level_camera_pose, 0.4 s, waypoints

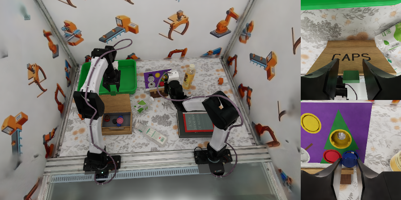R 93 841 641, -17 25 95, 98 -1 17, 25. L -233 777 558, 0 100 7, 100 0 3, 44. Camera 950, -2 85 52, 100 2 0
R523710410483525595598499517025 L442694389500600507600500503044

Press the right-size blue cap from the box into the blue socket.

R524711411483526595598500517020 L442694389500600507600500503045
